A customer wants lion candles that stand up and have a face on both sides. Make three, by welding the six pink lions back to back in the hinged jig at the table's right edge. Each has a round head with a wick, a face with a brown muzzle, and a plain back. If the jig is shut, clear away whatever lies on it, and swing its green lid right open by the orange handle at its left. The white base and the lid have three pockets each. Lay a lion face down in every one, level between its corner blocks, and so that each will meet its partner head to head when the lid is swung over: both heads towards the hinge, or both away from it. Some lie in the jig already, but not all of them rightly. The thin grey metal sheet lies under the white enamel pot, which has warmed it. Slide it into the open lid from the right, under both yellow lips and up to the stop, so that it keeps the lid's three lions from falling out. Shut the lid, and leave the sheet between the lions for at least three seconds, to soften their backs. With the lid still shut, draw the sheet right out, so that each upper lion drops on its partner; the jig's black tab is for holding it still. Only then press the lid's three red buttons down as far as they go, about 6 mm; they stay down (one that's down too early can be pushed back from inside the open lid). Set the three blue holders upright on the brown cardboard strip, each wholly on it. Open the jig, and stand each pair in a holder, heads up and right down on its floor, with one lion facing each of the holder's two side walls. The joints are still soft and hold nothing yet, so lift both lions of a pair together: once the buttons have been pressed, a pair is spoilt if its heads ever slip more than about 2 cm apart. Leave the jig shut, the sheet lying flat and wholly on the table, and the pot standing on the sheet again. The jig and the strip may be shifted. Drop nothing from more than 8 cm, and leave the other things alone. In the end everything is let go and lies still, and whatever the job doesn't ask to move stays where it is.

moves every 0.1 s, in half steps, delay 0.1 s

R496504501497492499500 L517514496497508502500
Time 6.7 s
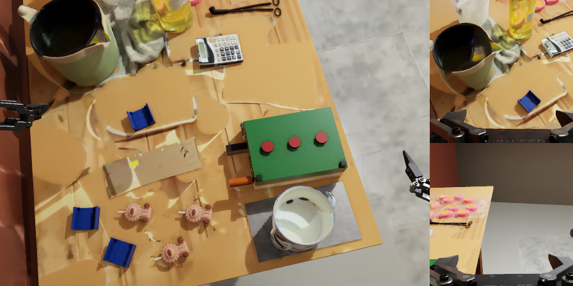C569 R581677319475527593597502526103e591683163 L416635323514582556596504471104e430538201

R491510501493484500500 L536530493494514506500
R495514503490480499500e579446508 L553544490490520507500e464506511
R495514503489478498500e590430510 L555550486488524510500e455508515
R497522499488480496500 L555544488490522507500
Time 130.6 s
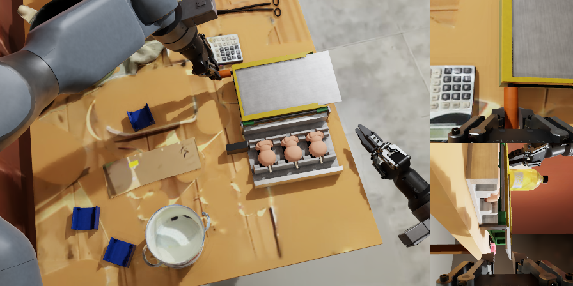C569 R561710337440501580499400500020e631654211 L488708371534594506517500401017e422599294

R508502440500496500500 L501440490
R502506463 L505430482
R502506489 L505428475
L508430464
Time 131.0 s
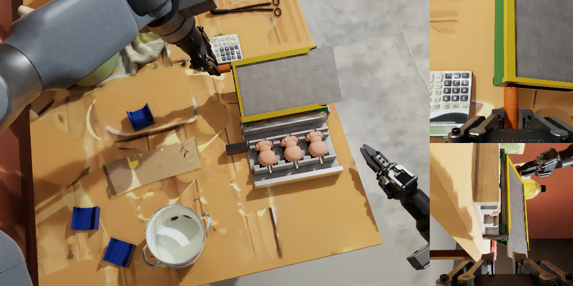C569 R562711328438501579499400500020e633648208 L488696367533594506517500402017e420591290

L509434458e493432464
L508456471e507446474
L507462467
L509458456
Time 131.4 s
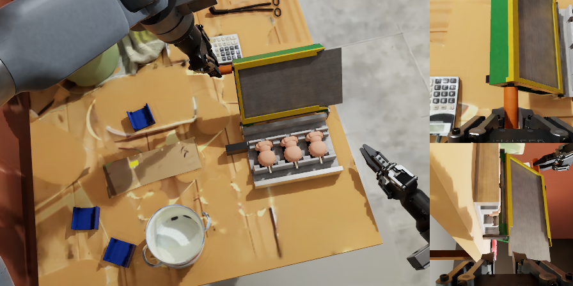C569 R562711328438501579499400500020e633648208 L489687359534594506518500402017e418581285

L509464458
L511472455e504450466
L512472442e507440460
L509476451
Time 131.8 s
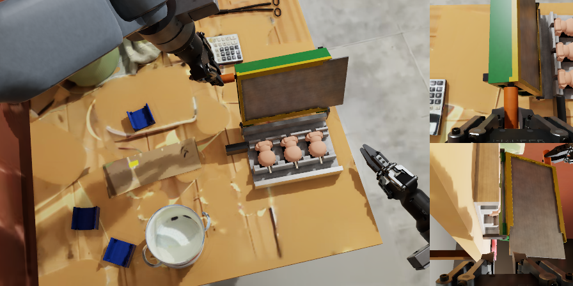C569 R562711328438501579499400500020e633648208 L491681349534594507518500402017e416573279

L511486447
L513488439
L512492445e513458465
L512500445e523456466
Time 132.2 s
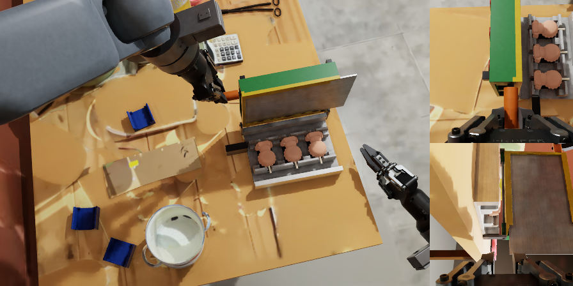C569 R562710328438501579499400500020e633648208 L493679339534594506518500402017e415567273

L510506439
L510508446
L511516443e509478480
L511524440e516476480
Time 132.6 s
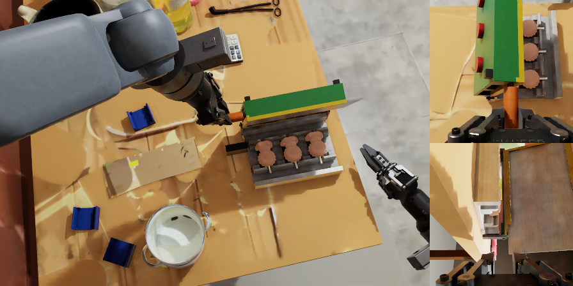C569 R562710328438501579499400500020e633648208 L495681330534594507518501402017e417562268

L508522450
L509532451
L509540449
L507532462
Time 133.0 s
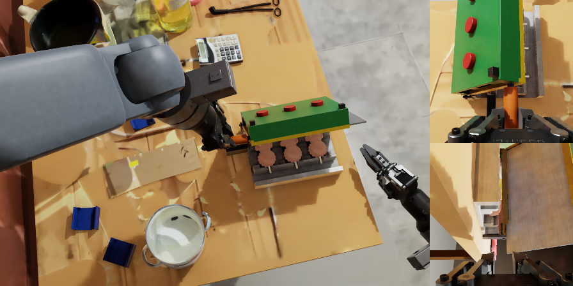C569 R562710328438501579499400500020e633648208 L497687318534594507518501402017e418559267

L504536469
L505544468e510508512
L505554468e511514521
L504552473
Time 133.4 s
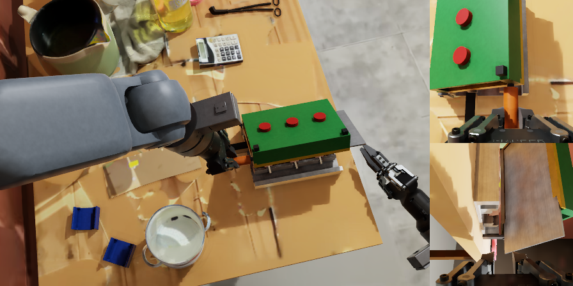C569 R562710328438501579499400500020e633648208 L498696311534594506517501401017e419561269

L502546482
L501544487
L502536492
L501530497e488528522
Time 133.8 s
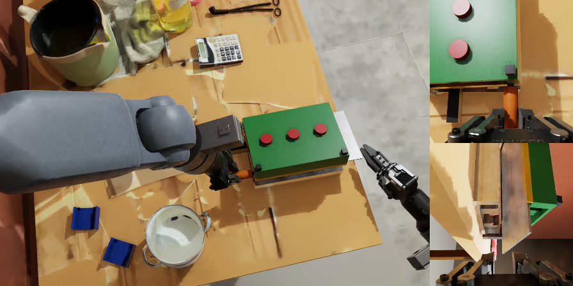C569 R562710328438501579499400500020e633648208 L499705308534594506517500401017e420565274

L500522500e483526518
L502518499
L500514500
L500510500
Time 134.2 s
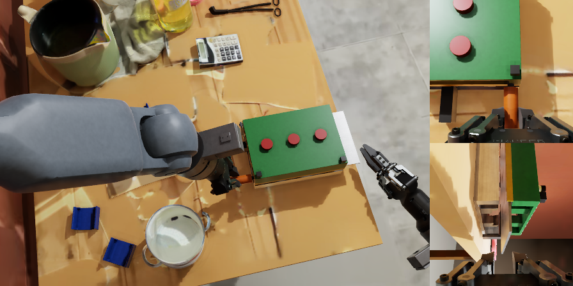C569 R562710328438501579499400500020e633648208 L499708308534594506517501401017e419569277

L501508502
L501506502e489512505
Le488510503
hold
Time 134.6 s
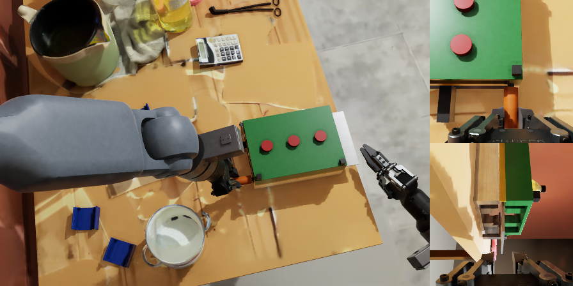C569 R562710328438501579499400500020e633648208 L499710308534594506517501401017e418571278

L501500502500500500525
L501500502500500500525
L499500503500500500521
L499500503502500499506
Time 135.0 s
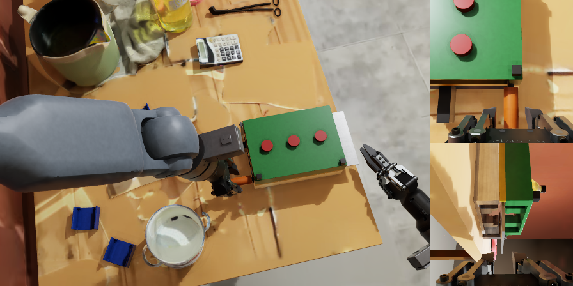C569 R562710328438501579499400500020e633648208 L499710308534594506517500401040e418571278

hold
hold
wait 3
L493482497
L486464497
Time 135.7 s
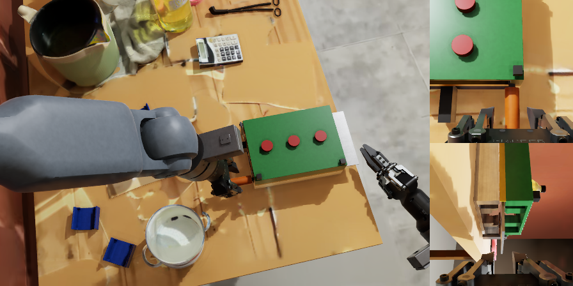C569 R562710328438501579499400500020e633648208 L498709308534594507517501401040e417570277

L481462526
L479474552
L483488569
L488496563e517502511
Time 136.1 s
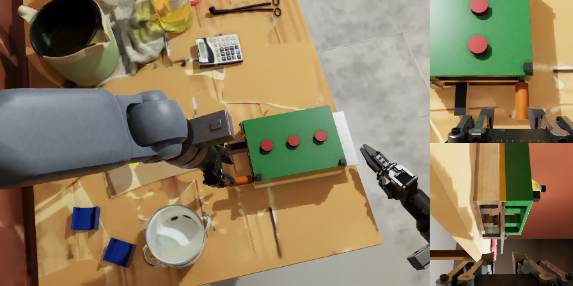C569 R562710328438501579499400500020e633648208 L495704315534594507517501401040e415569275

L492504550e518506512
L493504540
L496502534
L498500518
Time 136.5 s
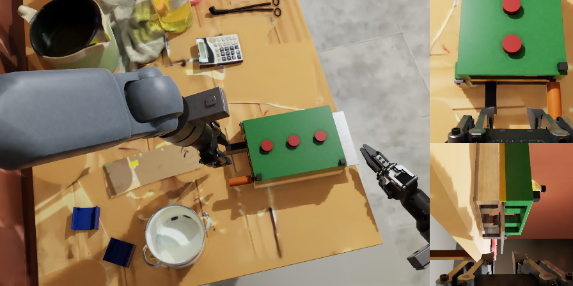C569 R562710328438501579499400500020e633648208 L493704322534594507517501401040e417570276

L500500514
L500502514
L499502517
L498500516
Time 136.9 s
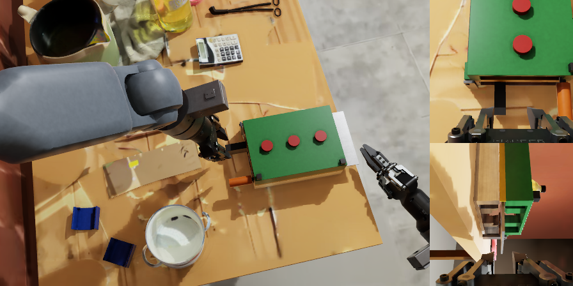C569 R562710328438501579499400500020e633648208 L493705325534594507517501402040e418571278

L498500516
L498500516
L499502513
L498500508
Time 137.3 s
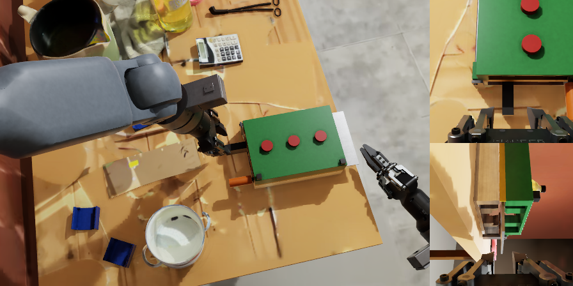C569 R562710328438501579499400500020e633648208 L492705328534594507517501402040e418571278

hold
hold
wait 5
R489500498 L506516501
R478500495 L511530502
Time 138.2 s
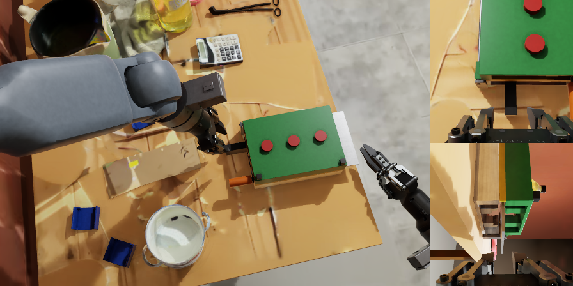C569 R562710328438501579498400500020e633648208 L493706329534594507517501401040e419573279

R467500493 L514540500
R463502491 L516538502
R465502490 L514534500
R467502490 L513528501e496532519
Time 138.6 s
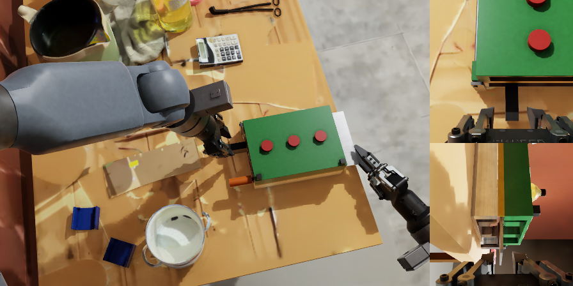C569 R556710327438501579498400500020e633649208 L495714329534594507517501401040e421577283

R480502494 L508514502e490524511
R490502495 L503504501
R498504497500500500480 L501500502500498500460
R498504497500500500480 L501500502498498501460
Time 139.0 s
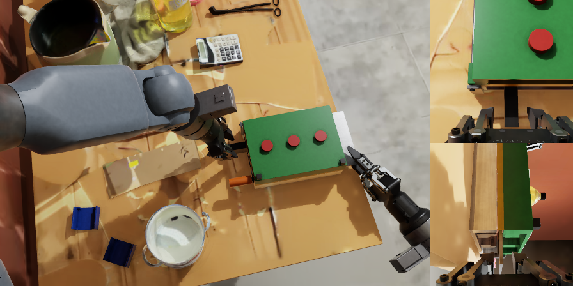C569 R553710326438500579499400500016e632650208 L496715329534594507517501401034e420579285

R499504498500500500489 L501500502498498501471
L501500502500500500484
L501500502500500500484
L501500502500500500484
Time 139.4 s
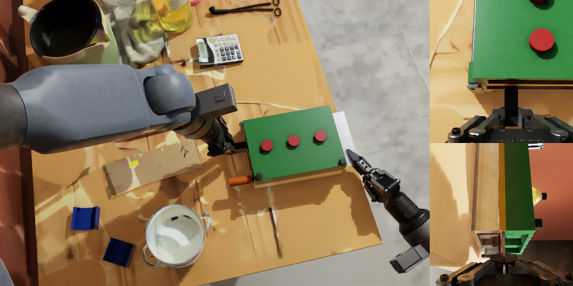C569 R553710326438501579499400500003e633649208 L496716329533594506517500401016e421579285

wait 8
R521500503
R542500506
R563500512
R572500515 Le486508500
R575500516 Le486508500
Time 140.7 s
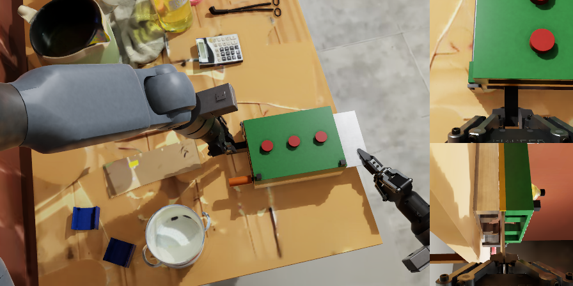C569 R562711327437500578499400500003e633648208 L496716329533594506517500401016e420580285

R576498518
R577498519
R577498519
R579498518
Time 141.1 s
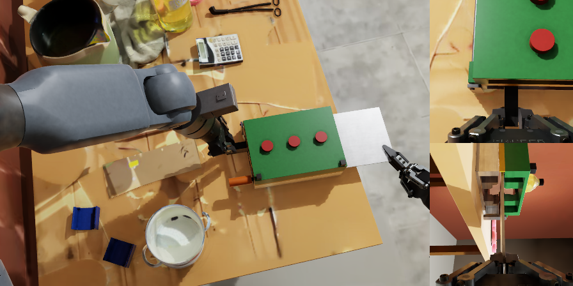C569 R576711329437500578500400500003e634646209 L496716329533594506517500401016e419581285

R579498518
R577496519
R577496519
R577496519
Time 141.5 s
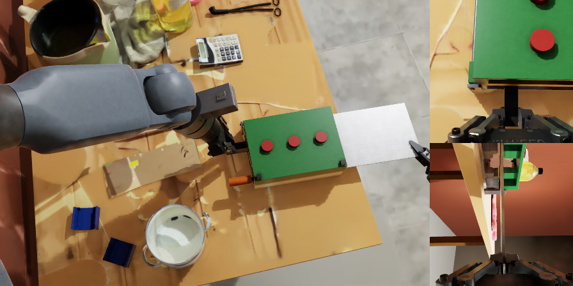C569 R590711332437501578499400500003e634646210 L496716329533594506517500401016e419581285

R577496519
R579494515
R581490512
R563490509
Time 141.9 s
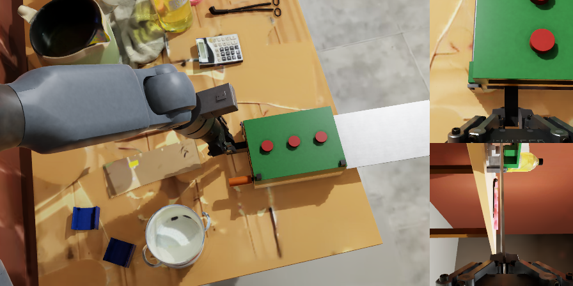C569 R602711333437501578499400501003e633648211 L496716329533594506517500401016e419581285

R539488479
R521484448
R519490433
R513492432
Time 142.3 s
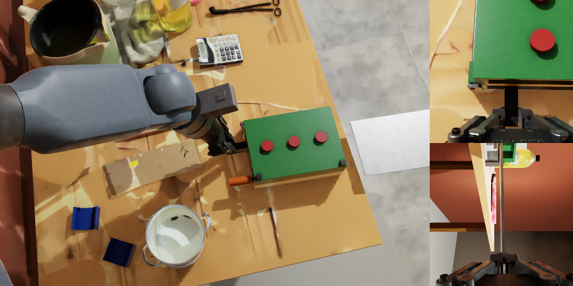C569 R610709325438501578498400499003e634642209 L496716329533594506517500401016e419581285

R510492431
R509490430
R506492453
R501494454 L500500500500500500520
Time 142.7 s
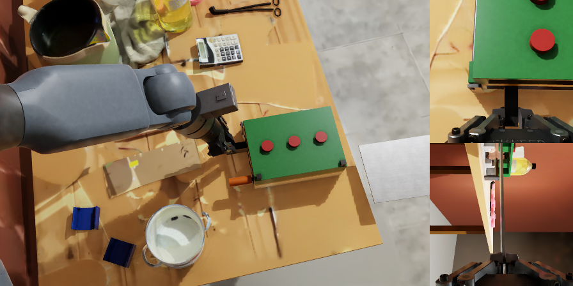C569 R612709311438501578498400500003e636633208 L496716329533594506517500401016e419581285

R500488441 L500500500500500500520
R501492432 L500500500500500500517
R477494443493500500498 L499500498500500500506
R455494453487498499498
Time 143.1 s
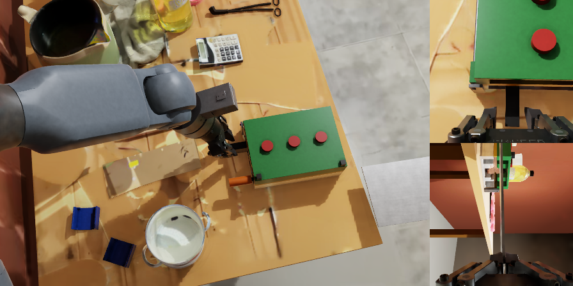C569 R611708300438502579498400500003e637626208 L496716329533594507517501401034e419581285

R458492472490498499498
R452494488490500499498 L495484496
R438496493487500499498 L490470495
R428492492488498500498 L488464496
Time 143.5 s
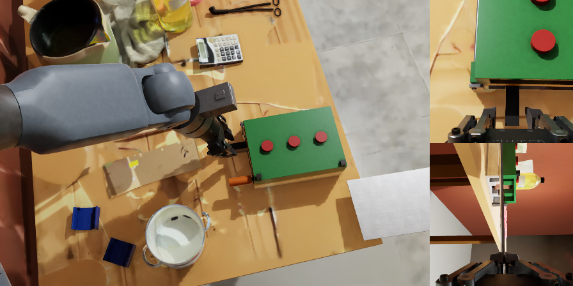C569 R601707295438511577495401510003e636614212 L495713329534594507517501402035e418579283

R428494492488498500498 L489454490500500500482
R427494495486498500498 L491442487500500500482
R427492495487498502498 L496436486500500500487
R425492494488498500498 L512444485499500498479e511456469
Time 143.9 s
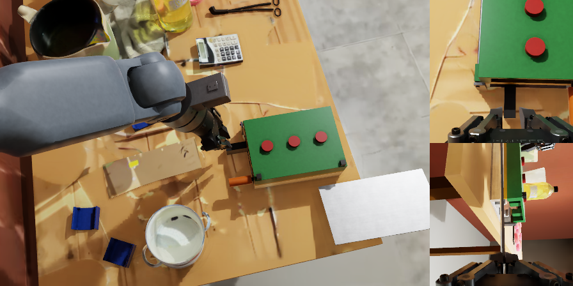C569 R586707293437518575494402519003e635606215 L494702328534594507518501402018e416573278

R425494494487498499498e491466523 L525452486499500498481e520460475
R427492495487498499498e491468523 L523458488502502499490
R425492494487498499498 L543476489501502494500
R425492494488500500498 L563492490500502493500
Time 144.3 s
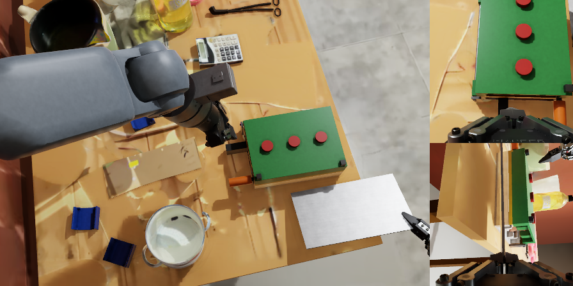C569 R572708291436528572491405529003e634601218 L500694326537593508518501402000e418568275

R431490497489498502498 L564502492500502493500e534504516
R458490501494498502498 L538500497e522500507
R467492505 L527502497501500497500
R467496505 L529502498
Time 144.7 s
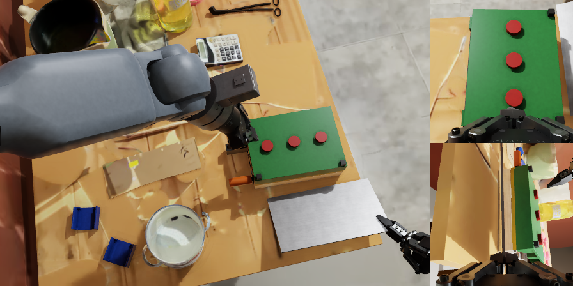C569 R563708291436532570490406533003e633599219 L509694325540591508518501402000e422568277

R463494502 L531502496501500497500
R473496503 L521500499
R479496504 L508500497
R481496503 L503500498
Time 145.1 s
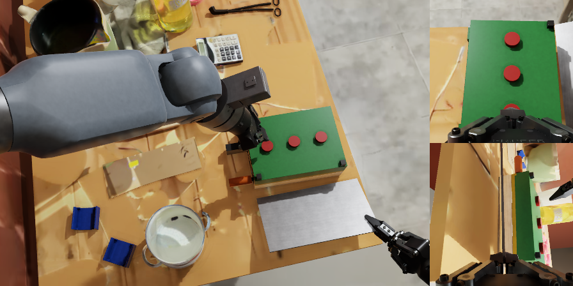C569 R557708291436531570491406533003e634601218 L513694325541591509518501402000e423569278

R481496503 Le491508504
R483496504 Le491510504
R485496503
R485498503
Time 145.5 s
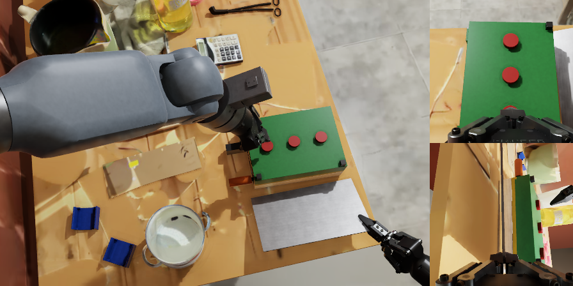C569 R555708291436531570491406533003e634602218 L514694325542591508518501402000e423570279

R485498503
R491496504
R495494503
R497496502
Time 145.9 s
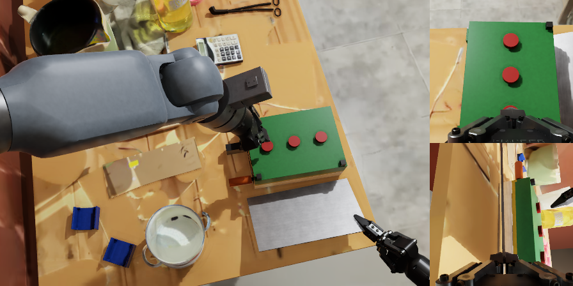C569 R553708291436531570491406533003e634604217 L514694325541591508518501402000e423570279

R497496502
R498496504
R498496504
R498496504
R499496503
R499496503
hold
R498496501
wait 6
R501506502 L500508500
R501512502 L499516498499502498500
R500518500 L501520497
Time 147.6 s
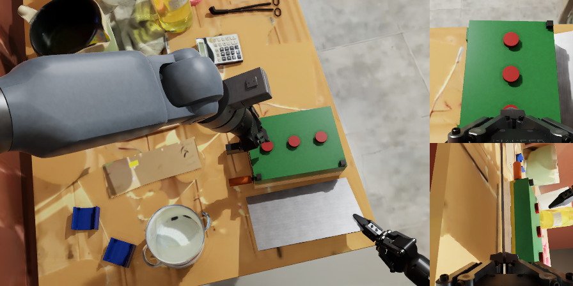C569 R553708291436530570491406533003e635605217 L514695325542590508517501401000e422571279

R500520500 L499520498
R502514499497500499514 L500516500
R502506499499500498507 L498516501
R501506494493500493514 L500516500
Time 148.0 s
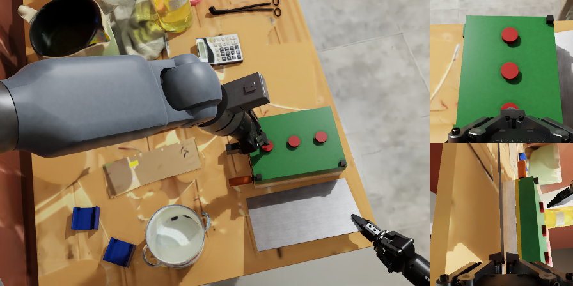C569 R553710291436531570491406533010e635605216 L514698325542590508517500401000e422573281

R500510493485500488509 L500516500
R500510488479500483524 L500512500
R498508487474500479520 L500512500e493514507
R501504487481498486518 L500508500e492512505
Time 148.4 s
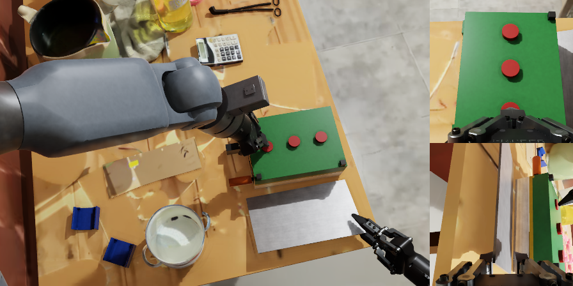C569 R554713289441548565481414547033e633597219 L514701325542590508517501401000e422574282

R507500488490498492509 L499504498
R523506488495500496500 L501490497
R529504486 L502474499
R535506487 L532470505
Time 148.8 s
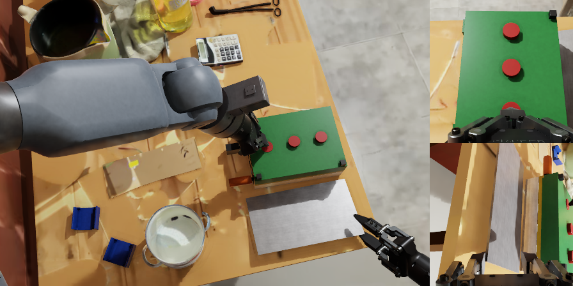C569 R556712287442552563479416550041e630590222 L514699325542591508517500401000e423574282

R536502489 L561476510
R525502491 L550486508
R532482491498500497505 L536502508
R541458490498500497505 L539514508
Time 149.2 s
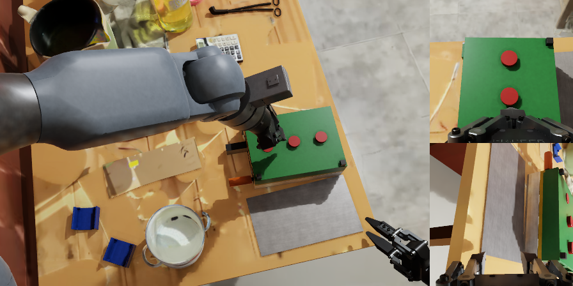C569 R560711286442552563478416550042e627586223 L522696326542590508517501401000e427574283

R538464492 L535514503
R524478504488508496500 L517512504
R518482517476516496500 L504514502
R506480532472518494500 L502514499
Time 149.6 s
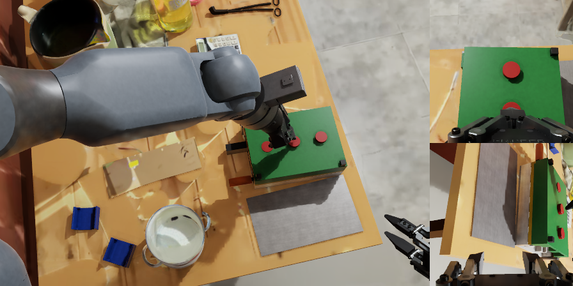C569 R567704287446557562480420556045e620573226 L527698327542590508517501401000e432576285

R502486537470518494500 L502514499
R497486540470518494500 L500512500e492516510
R498486542471518492500 L499512498e491518508
R497486540471516492500 L499506498
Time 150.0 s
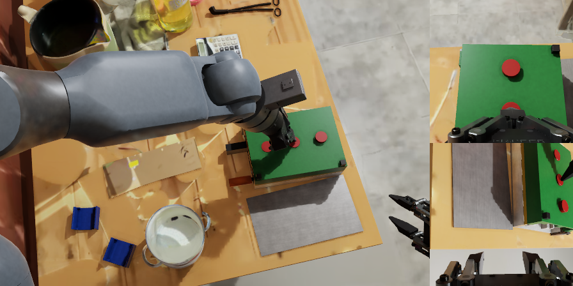C569 R569701296459574554488437577045e606559229 L527701327542590508517500401000e431578287

R500488540470518494500 L500504500
R504488543470518494500 L502490499
R505488544468518492500 L503474498
R505488544472514494500 L534470504
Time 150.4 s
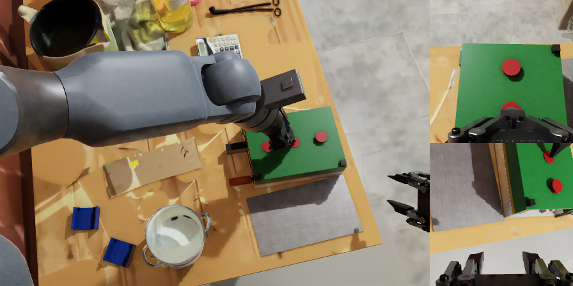C569 R568698303468585542498455589045e595552234 L527700327542590508517500401000e431578287

R505488544477512498500 L561476510
R508494531486508500500 L550486508
R508492535492502513500e532522508 L540502507
R507490536488500529500e565542508 L546516508
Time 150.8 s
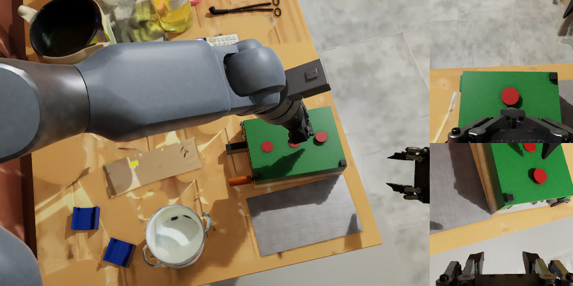C569 R568696310468590530505470595045e591552240 L537696329542590508517501401000e437578288

R512486552490502535500 L534520502
R514486555491502534500 L509516503
R513488553491502534505 L499514503
R512488552491502534505e582584509 L500514500
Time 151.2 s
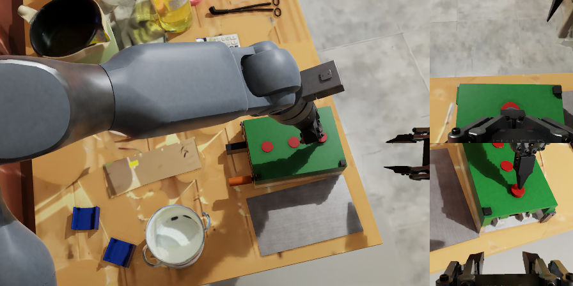C569 R567693318447581524512479597046e602561243 L541699329542590508517500401000e441581290

R514488551489500534505e584594505 L500512500
R513486553490502535500 L500512500e494518509
R514486555491502534500 L500508500e491516508
R514490548490500533500e542596528 L502504499
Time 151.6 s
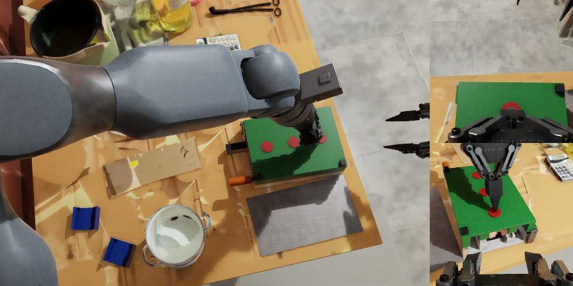C569 R567689328425564517516492598051e616580247 L541701329542590508517501401000e441582290

R516494540491500527500e536586519 L502490499
R515496533494502520500 L502474499
R512502518497502509500 L486460493
R509504506 L469456485
